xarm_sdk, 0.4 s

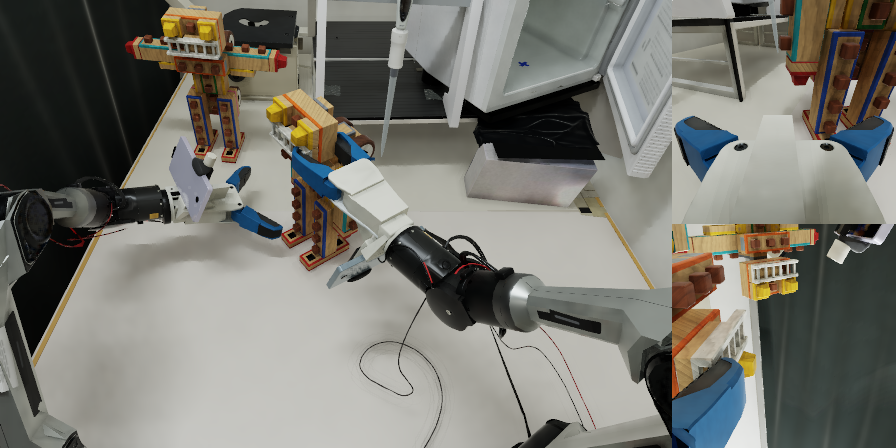R 384 -23 274, 82 57 0, -57 82 2, 51. L 491 62 65, 40 -89 -20, -91 -41 1, 0. Camera -136 -16 705, 66 -5 -75, -3 -100 5
right.set_servo_cartesian([383.8, -22.8, 273.8, 76.4, 89.0, 111.2])
right.set_gripper_position(305)
left.set_servo_cartesian([491.2, 61.9, 64.9, 177.3, -78.2, -63.1])
left.set_gripper_position(0)

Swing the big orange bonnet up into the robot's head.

right.set_servo_cartesian([383.9, -22.8, 274.0, 65.6, 89.1, 100.4])
right.set_gripper_position(451)
left.set_servo_cartesian([491.2, 62.0, 65.0, 177.8, -78.2, -63.7])
